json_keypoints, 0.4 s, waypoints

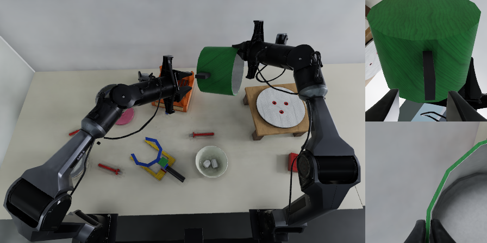R 503 -186 359, 71 52 -48, -58 2 -82, 4. L 383 -19 350, 53 -75 -39, 58 -2 81, 37. Camera -1 -2 857, 44 0 -90, -2 -100 -1
{"right": {"points": [418.2, -248.0, 416.4, 509.8, -186.0, 368.4, 495.9, -185.4, 348.8]}, "left": {"points": [320.1, 71.2, 397.4, 399.7, -19.8, 373.0, 366.6, -18.8, 327.0]}}

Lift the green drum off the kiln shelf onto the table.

{"right": {"points": [418.8, -248.1, 417.2, 508.7, -186.0, 366.7, 497.0, -185.4, 350.5]}, "left": {"points": [337.6, 45.6, 395.0, 415.9, -46.2, 369.9, 383.2, -44.8, 324.9]}}
